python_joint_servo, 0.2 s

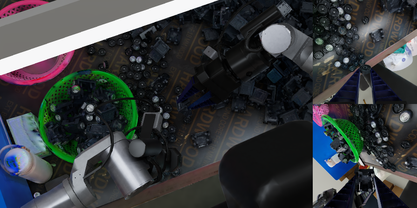R joints -34 -45 29 -87 -105 68 -45, 351 -49 149, 0 82 -57, -51 -49 -71, 40. L joints -47 56 -58 -131 60 70 38, 244 46 119, 7 -41 -91, -48 -81 33, 23. Camera 100 142 1211, 25 -11 -96, -41 -91 0
right.servo_j([-0.602, -0.784, 0.512, -1.524, -1.829, 1.183, -0.779])
right.gripper.move(0.040)
left.servo_j([-0.815, 0.970, -1.007, -2.282, 1.047, 1.215, 0.667])
left.gripper.move(0.023)

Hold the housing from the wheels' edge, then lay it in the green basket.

right.servo_j([-0.558, -0.742, 0.481, -1.485, -1.878, 1.145, -0.785])
right.gripper.move(0.015)
left.servo_j([-0.820, 0.938, -0.988, -2.263, 1.050, 1.218, 0.604])
left.gripper.move(0.004)
